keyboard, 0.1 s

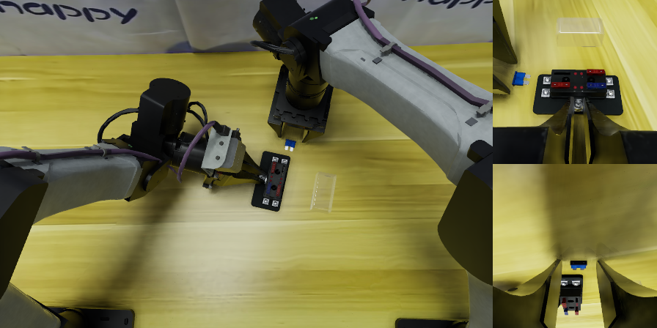R 69 587 200, 1 100 3, 97 0 -25, 38. L 8 582 119, 95 22 -22, -22 -1 -97, 10. Camera 605, -2 97 23, 100 2 0

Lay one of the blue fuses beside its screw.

R> r13 i1 q1 L> w1 x10
